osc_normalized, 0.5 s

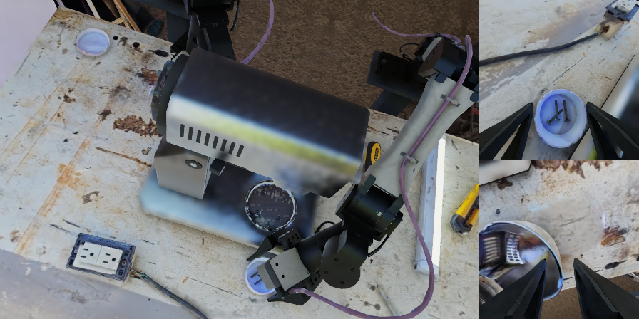R 239 -172 47, 9 -8 -99, -21 -98 6, 38. L 579 97 30, 48 -56 -68, -66 -74 14, 74. Camera 719 -1 761, -43 -2 -90, -32 94 13

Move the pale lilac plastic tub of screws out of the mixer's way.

[-0.005, -0.002, -0.001, -0.002, 0.008, -0.003, 1.00, 0.002, 0.000, 0.000, -0.003, 0.001, -0.004, -0.24]
